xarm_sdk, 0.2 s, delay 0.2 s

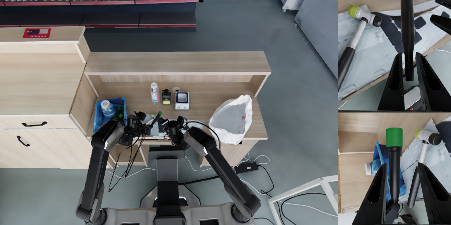R 502 25 132, 84 42 -34, -20 -33 -92, 34. L 469 99 127, 58 -57 -58, -51 -81 29, 15. Camera -114 -12 1153, 55 0 -83, -3 -100 -2
right.set_servo_cartesian([501.8, 24.8, 131.6, -110.2, -11.4, -59.6])
right.set_gripper_position(275)
left.set_servo_cartesian([469.4, 98.7, 126.5, 153.7, -49.4, -11.7])
left.set_gripper_position(119)

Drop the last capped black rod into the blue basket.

right.set_servo_cartesian([468.9, -68.1, 168.4, -119.5, -26.5, -48.0])
right.set_gripper_position(276)
left.set_servo_cartesian([478.9, 185.0, 139.6, 161.0, -48.6, -18.8])
left.set_gripper_position(0)
